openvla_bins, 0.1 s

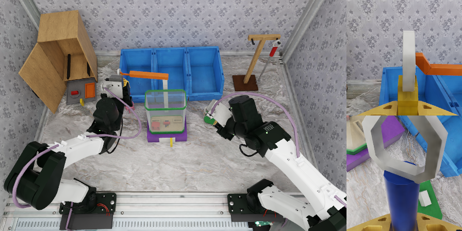R 162 15 846, -32 -17 93, 58 -81 6, 16. L -190 -125 881, 6 -87 49, 100 6 -3, 12. Camera 943, 0 -49 -87

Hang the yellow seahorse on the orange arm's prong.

128 128 128 128 128 128 0 130 128 128 128 130 131 16
